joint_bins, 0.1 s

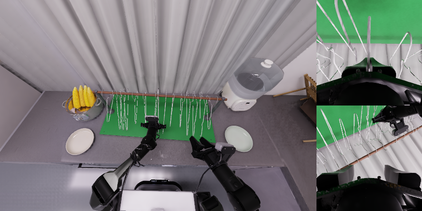R joints 22 58 -80 -1 48 35, 280 -186 366, 87 32 -38, -9 86 51, 60. L joints -42 112 -97 51 40 -66, 474 19 166, 85 -8 -53, 8 100 -1, 2. Camera 150 -9 865, 53 0 -85, 0 -100 0

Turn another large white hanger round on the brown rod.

147 131 123 119 128 157 178 129 130 116 118 135 140 0
